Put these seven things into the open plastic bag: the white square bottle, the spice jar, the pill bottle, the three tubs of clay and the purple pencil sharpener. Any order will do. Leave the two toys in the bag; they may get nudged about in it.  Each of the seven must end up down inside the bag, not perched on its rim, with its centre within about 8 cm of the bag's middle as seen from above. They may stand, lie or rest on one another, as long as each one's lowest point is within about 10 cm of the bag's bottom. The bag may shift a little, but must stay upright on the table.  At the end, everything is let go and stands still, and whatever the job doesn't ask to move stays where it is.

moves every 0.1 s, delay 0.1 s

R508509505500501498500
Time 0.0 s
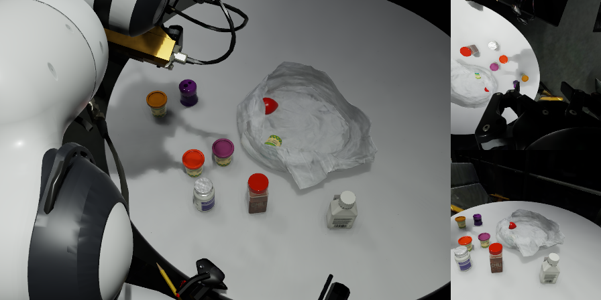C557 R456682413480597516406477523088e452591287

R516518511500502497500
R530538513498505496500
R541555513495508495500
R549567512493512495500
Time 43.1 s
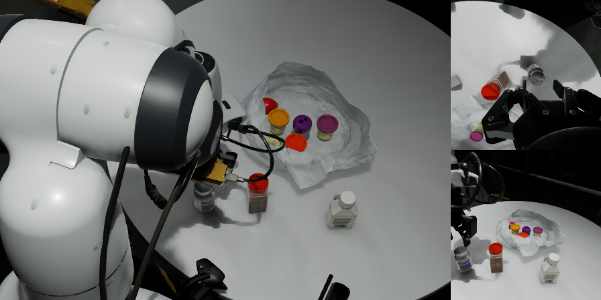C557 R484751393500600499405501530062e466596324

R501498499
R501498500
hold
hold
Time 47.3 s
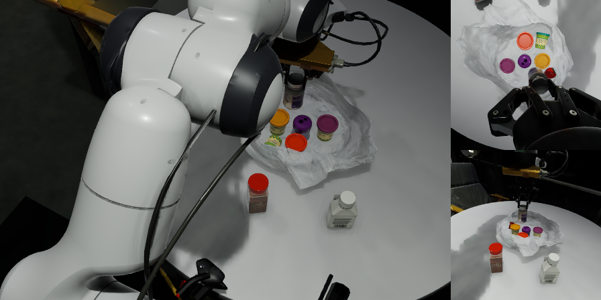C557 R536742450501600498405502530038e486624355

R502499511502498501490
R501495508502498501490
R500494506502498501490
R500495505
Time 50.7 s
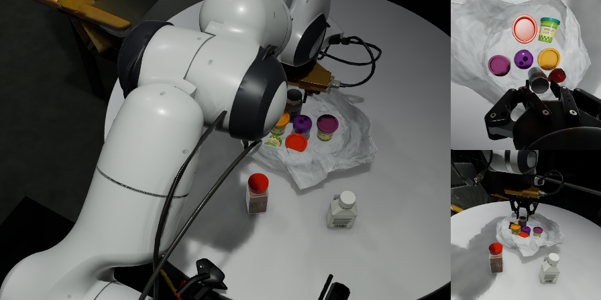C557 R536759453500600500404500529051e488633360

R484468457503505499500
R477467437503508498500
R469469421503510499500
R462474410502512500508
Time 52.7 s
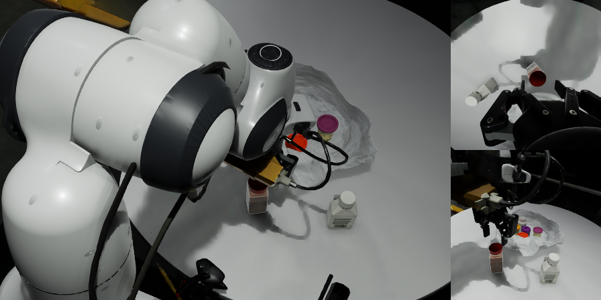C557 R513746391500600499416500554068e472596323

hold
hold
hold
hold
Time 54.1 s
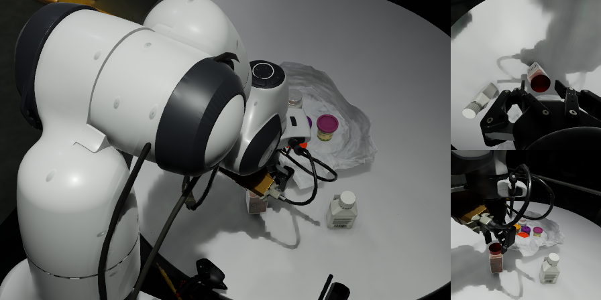C557 R513754391503600501421501562068e474599328

R499507502498502502500
R499506503
R499505504
R500505503499501502460
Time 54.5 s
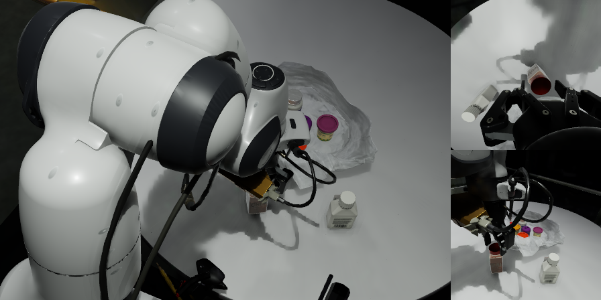C557 R513754391502600501422501562068e474600329

R500505503499501502460
R500505503499500502460
R500504503499500502464
R499492499498499502473
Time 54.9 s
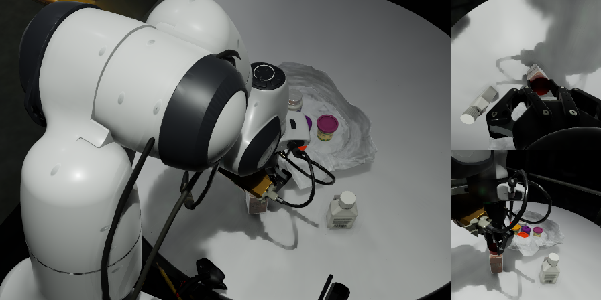C557 R513755391501600500423501564044e474600330

R498481495497499503476
R503459499497500502476
R509437505499501501476
R522423515501503500490
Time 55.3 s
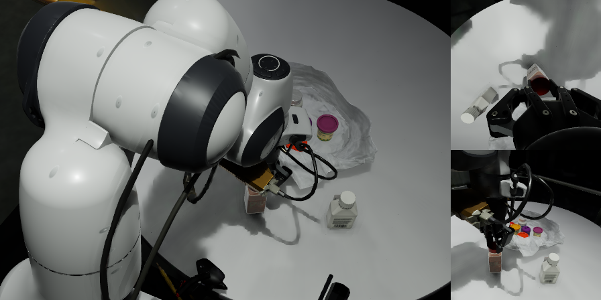C557 R512752392498600497423501564043e474599328

R531419521501505499490
R542429528501507498490
R550442534500508498490
R558458540499509498490
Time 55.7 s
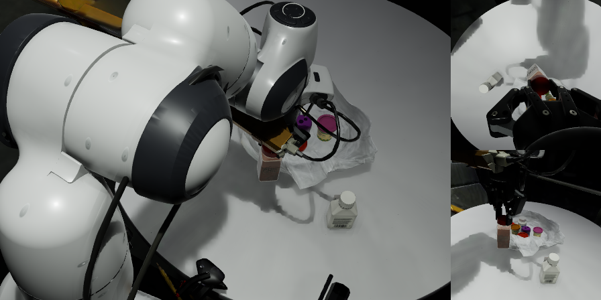C557 R520730400497600499426499567043e471596320

R563470545498510498490
R565483549498510499490
R565493552498509500490
R560512550501508498490
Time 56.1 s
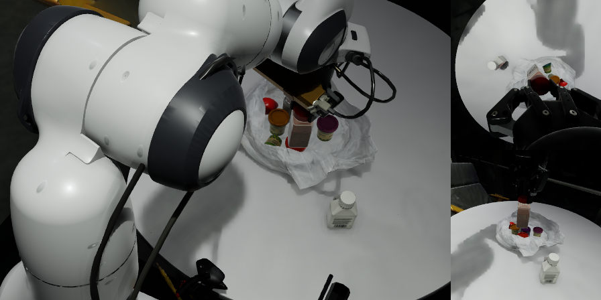C557 R536718413499600499432500573043e475599326

R555527548503508496490
R539543532502506497490
R527551520502505497490
R515547508500504499490
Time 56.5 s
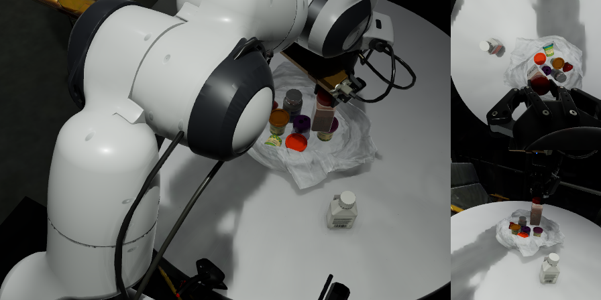C557 R548726425500600501436500577043e482608339

R508538500499503500490
R507521499
R508507501
R509498502502502498490
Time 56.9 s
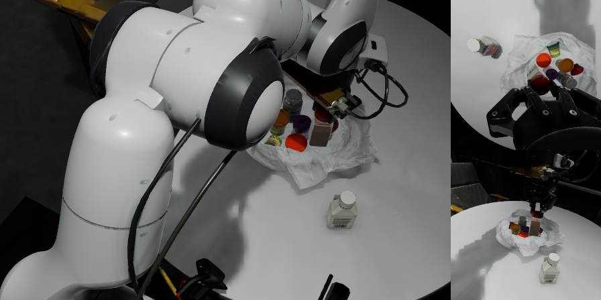C557 R548738425499600498437501578043e485613345

R509495502502502498490
R509496502502502498490
R507497500
R504498499
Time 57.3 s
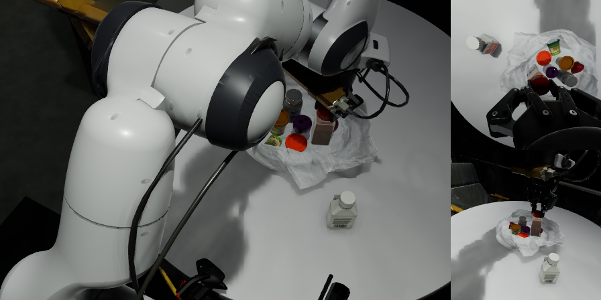C557 R550738426500600499438501578043e486614345

R501499499
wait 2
R498500499
R498500499
R499500498
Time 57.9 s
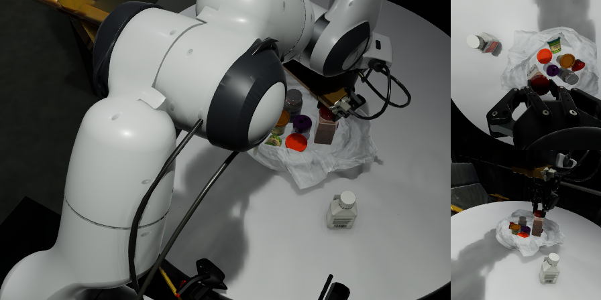C557 R551738426500600500439500579043e486614345

R499500498
R500499498
R500499498
R500499498
R500499498
R500499498
R500499498
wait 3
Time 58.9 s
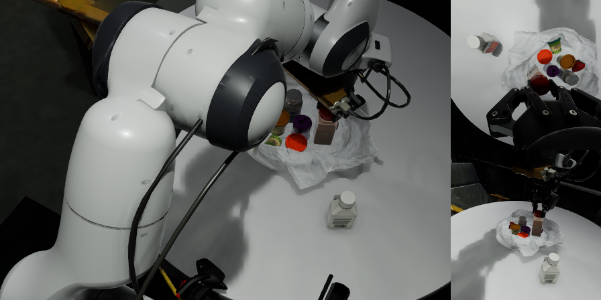C557 R550738425500600499438501579043e486613345

hold
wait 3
R502509503501500499490
R504518506503501498490
R504530506
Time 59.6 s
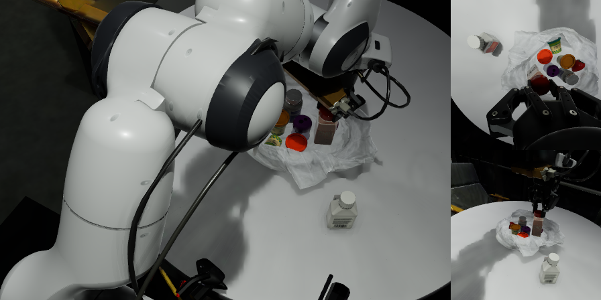C557 R551738425501600500439500579043e486613345

R503539506
R502540506
R503537507
R503529508
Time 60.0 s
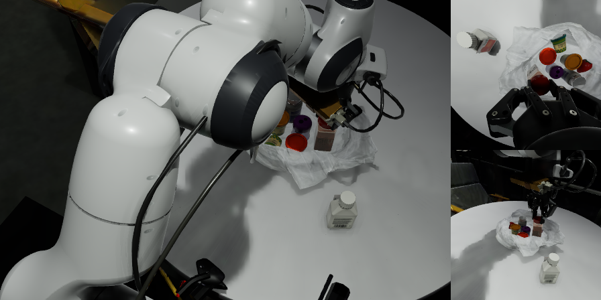C557 R551746425503600501439501579043e487616347

R504523508
R500516505500501503490
R497512501498501504490
R497509502499501503490
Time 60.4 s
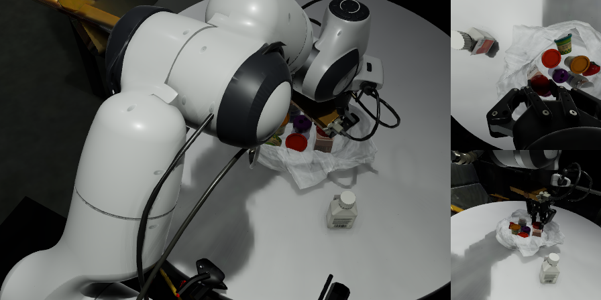C557 R551751425503600501439501579043e488618349

R498508503499501503490
R498507503499501503490
R498507503499501503490
R498507503499501503490
R498507503499501503490
R499506504500500503514
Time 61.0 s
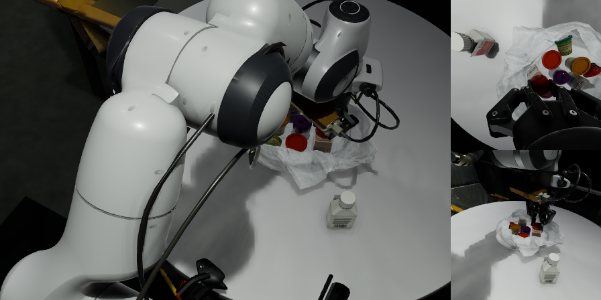C557 R550752424502600500439501579043e488619349

R501503505500500502512
R500493501499499502512
R498483496498499502505
R504476484500501500500
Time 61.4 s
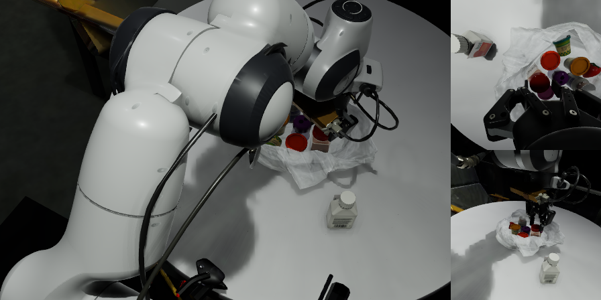C557 R550753425500600499440501580055e489619349

R512471474504502497500
R515473449503506497500
R513478427503509498500
R509483414502511498500
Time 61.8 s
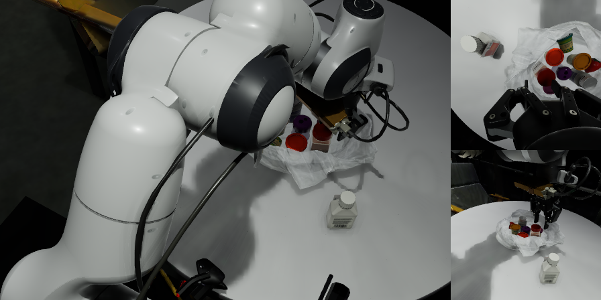C557 R555747419501600500444501583055e489616346

R505486409502511499500
R500488418502509499500
R497488428503507499500
R492490443502503500500
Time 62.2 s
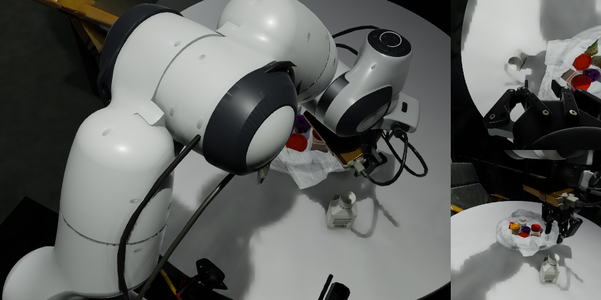C557 R561745395501600499455501589055e488608336

R487493452501501501500
R487494469
R488495481
R491495490
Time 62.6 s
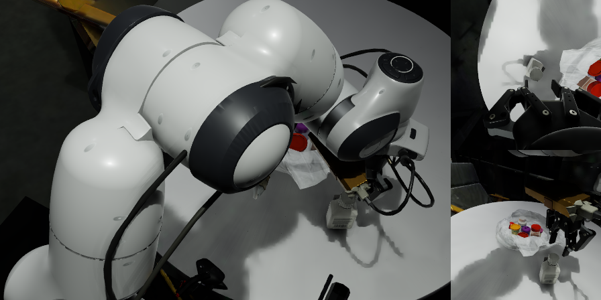C557 R560745383499600498458501591055e487605330

R493495493502498498500
R494495494502498498500
R494495494502498498500
R494495494
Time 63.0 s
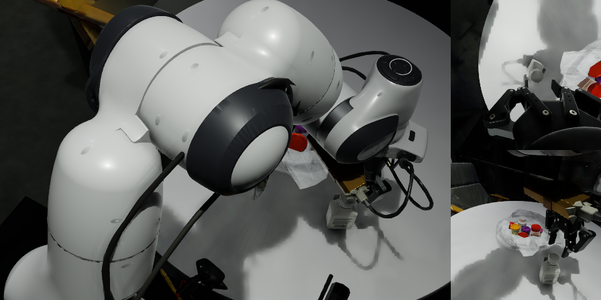C557 R559744382499600499457501590055e487604329

R495496495
R497497497
hold
hold
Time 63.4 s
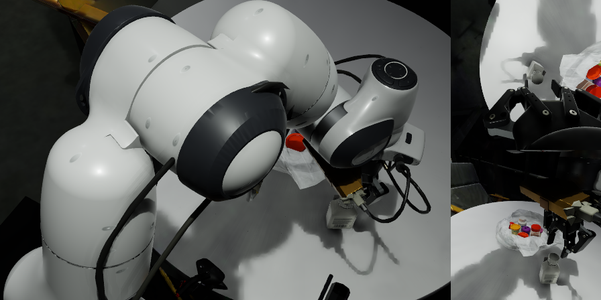C557 R558743381500600500456500590055e485602327

R501502501
R502502501
R502502501
R502502501
R502502501
R502502501
R502502501
R502502501
R502502501
R502502501
R502501501
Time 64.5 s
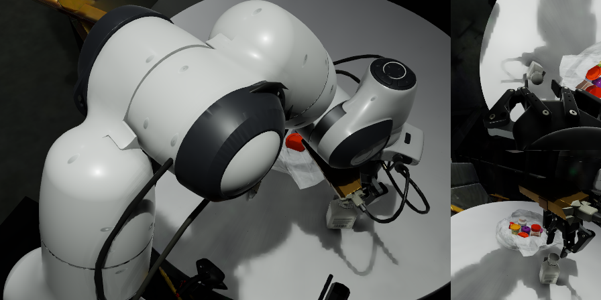C557 R557743381500600500456500590055e485602327

R502501501
R502500501
hold
hold
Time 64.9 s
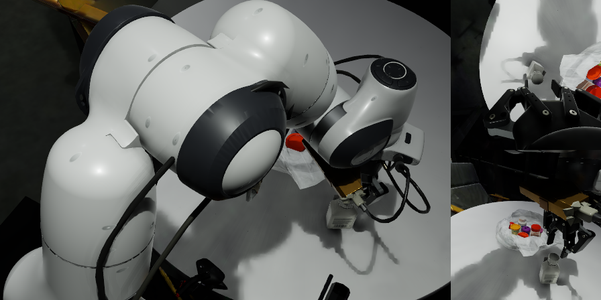C557 R558743381500600500456500590055e485602328

hold
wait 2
R502508502501504499500
R505515504502508498500
R505523504502508498500
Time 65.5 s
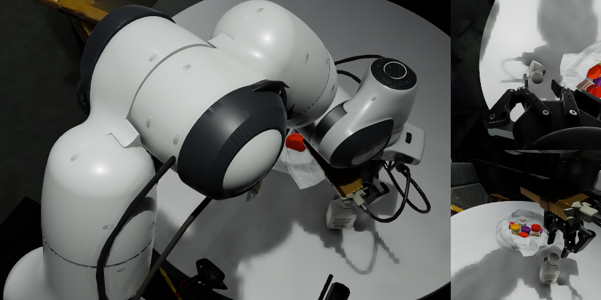C557 R558744381501600500457500590055e486603328

R502528503501507499500
R500526503501504500500
R499522504501503500500
R496515503500502502500
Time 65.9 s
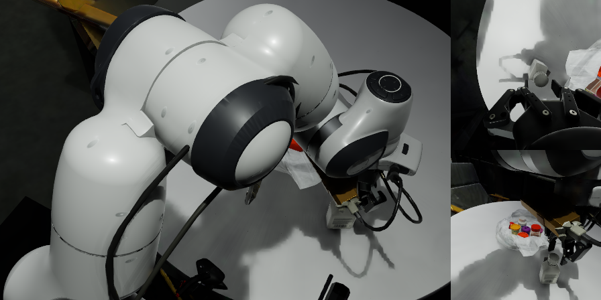C557 R560751381503600500461501592055e488606332

R493509501499502503500
R494504501500502503500
R494501502500502502500
R494500503501502502500
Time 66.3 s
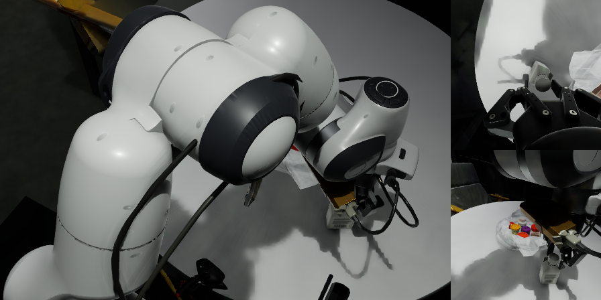C557 R559754380502600499462502592055e489607334

R495499503
R495499503501502502460
R495499503501502502460
R495499502500502502460
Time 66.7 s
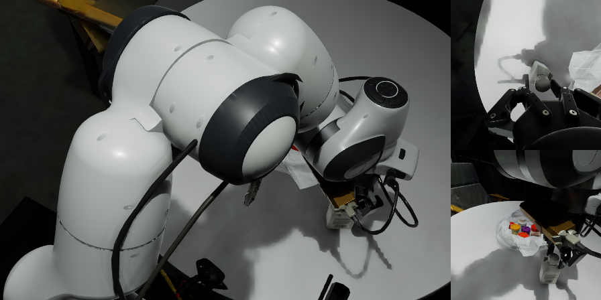C557 R559754381502600499462501592047e489607334

R496499501500501502465
R495487497499501503474
R493475494498500503475
R494451497499500502475
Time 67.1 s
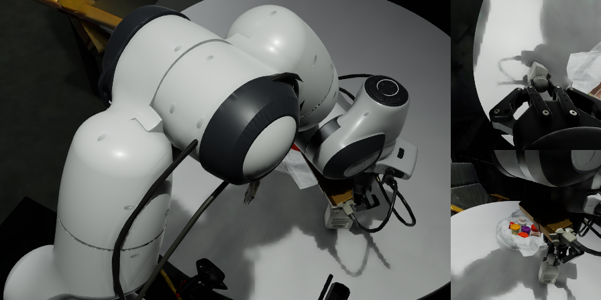C557 R557754381499600499463501593032e488607333

R496428500
R497416513
R495412525
R493429544
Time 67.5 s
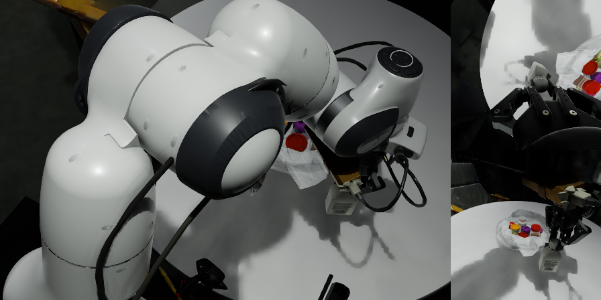C557 R557737384497600499464500593032e484602327

R492447558
R493471570497500498490
R495488577496500498490
R499500582496500498490
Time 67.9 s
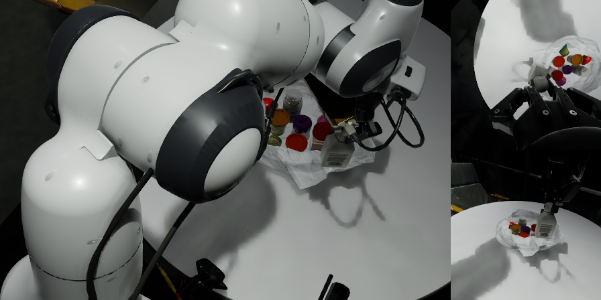C557 R552719402496600501464498593032e480600326

R503506584496500497490
R504510586497500498490
R505511588497500498490
R505514581
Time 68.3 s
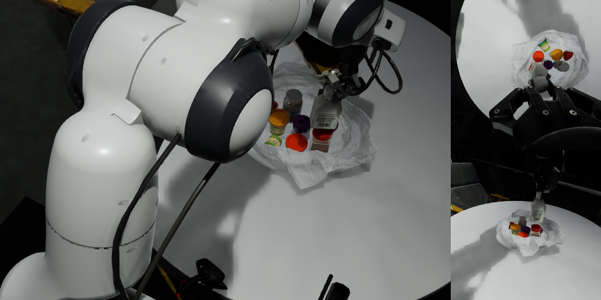C557 R549719426497600499464500593032e482608339

R505517574
R508520559500500498490
R511521547501500497490
R512515529501501497490
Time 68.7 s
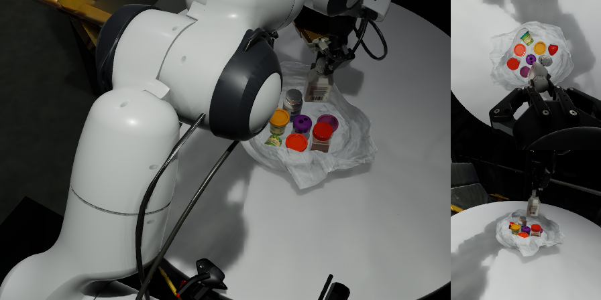C557 R548723446498600499463500593032e485619351

R510508517
R507502510
R505499506
R504498504
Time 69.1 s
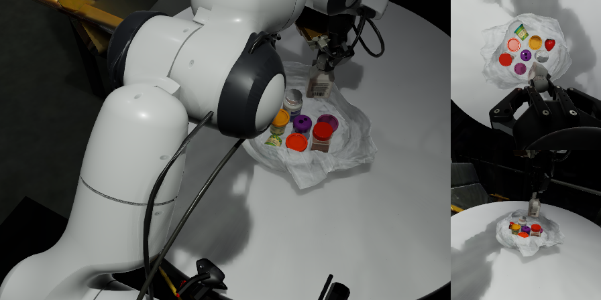C557 R549726450499600499464500593032e487625355

R504499503
R504501502
R503502501
R502502501
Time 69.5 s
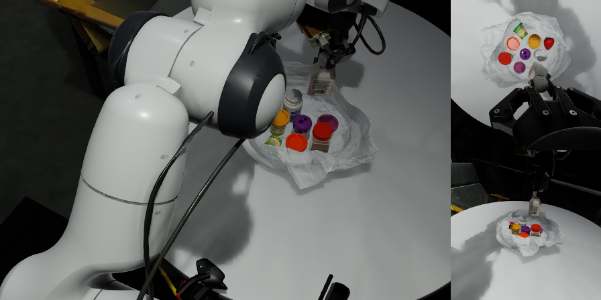C557 R550726451500600500464500593032e487625355

hold
hold
hold
hold
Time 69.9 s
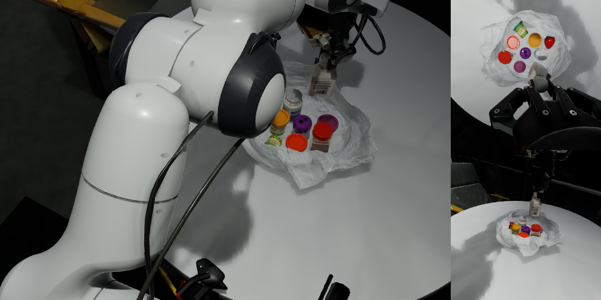C557 R551726452500600499464501593032e487626356

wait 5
R501509502502499499490
R503518506503498499490
R504538507503498498490
R505555507503498499490
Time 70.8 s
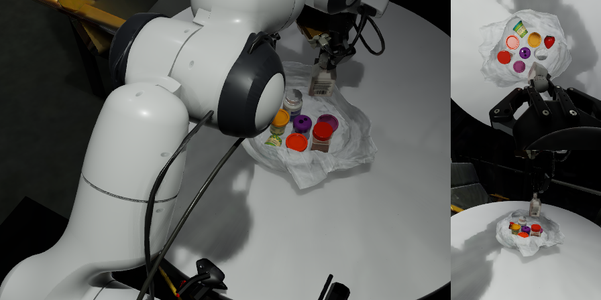C557 R551728452501600500465500593032e487627357

R504559506502498499490
R503556506502498499490
R503542506502497499490
R502530507503497500490
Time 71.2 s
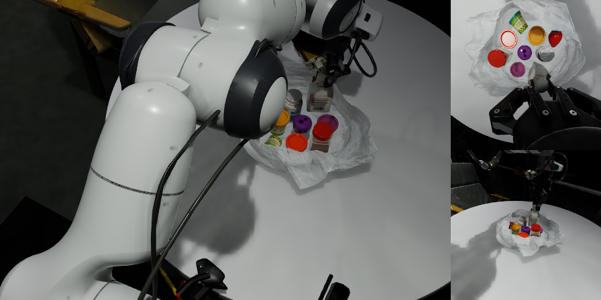C557 R552744452501600499465501594032e488634360

R502519508503497500490
R502513508503497500490
R499509502502497501490
R496508496501497502490
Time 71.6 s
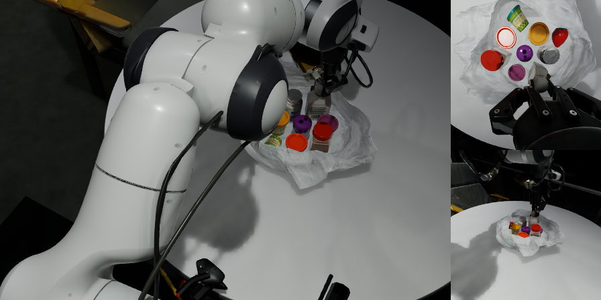C557 R552751452502600499465502594032e489637362

R496505497501498502490
R497504497501498501490
R497503498501497501490
R497502498501497501490
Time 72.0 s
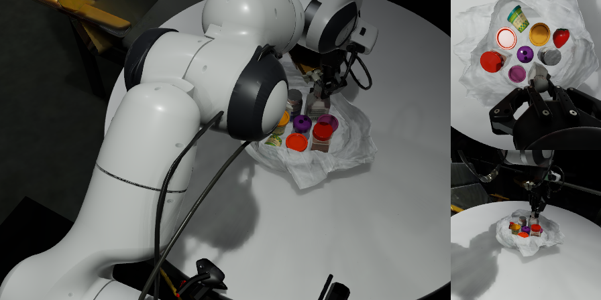C557 R551752452501600498465502594032e489638362

R497502498501497501490
R497502498501497501490
R498502499502498501514
R499500499502499501512
R498487496500499501512
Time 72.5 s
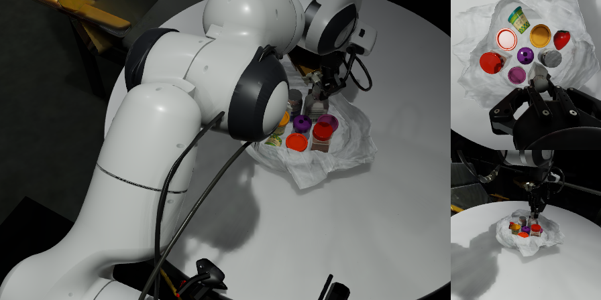C557 R551753452500600498463502593036e489637362

R496474492498500502505
R494449487
R492429482
R492423473498500501540
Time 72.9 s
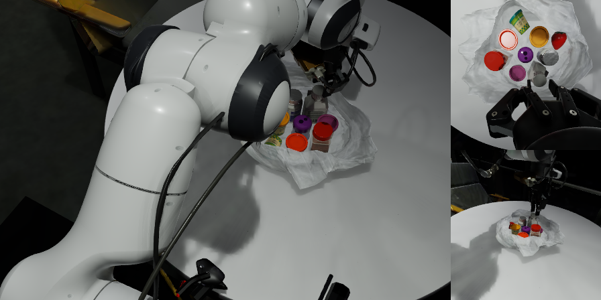C557 R551746451499600499463500593044e489634360

R492425465497500500540
R494443464498500499540
R496460467499500498532
R497480475498500498523
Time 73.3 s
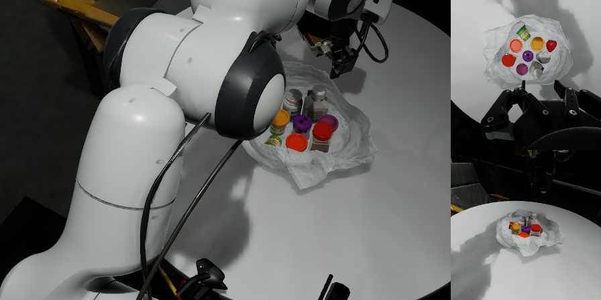C557 R550724447498600501463498593070e486621352

R498493482498500498513
R500500488497500497500
R502502492498500497500
R503501494498500497500
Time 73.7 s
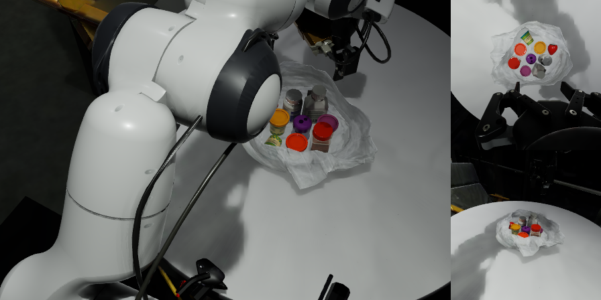C557 R548721443498600501463498593088e485616349

R503500495498500497500
R502498496498500497500
R501498498
R501498499
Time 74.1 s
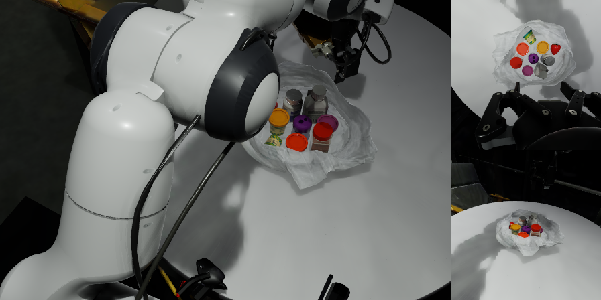C557 R549721441500600500462500592088e484616349

hold
hold
hold
hold
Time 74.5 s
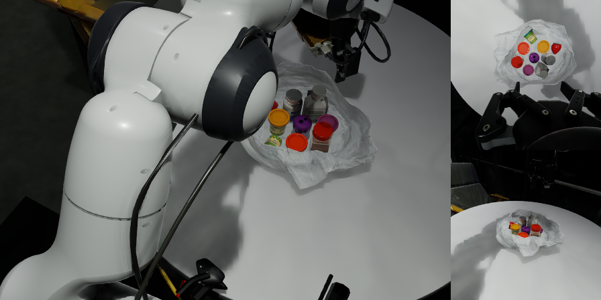C557 R549720441501600499462501593088e484616349

hold
hold
hold
hold
